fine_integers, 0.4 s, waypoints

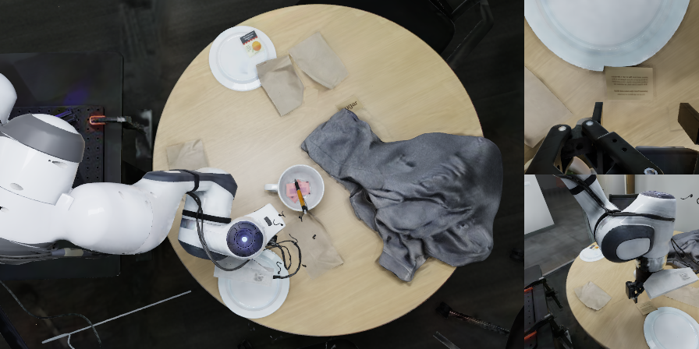R 517 -210 61, 0 2 -100, -97 23 1, 79. Camera 552 -211 1381, 0 12 -99, 100 -4 0
51710,-21008,6138,-19478,24494,310,7901

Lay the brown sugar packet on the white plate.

52008,-21708,698,-19545,24637,81,7969
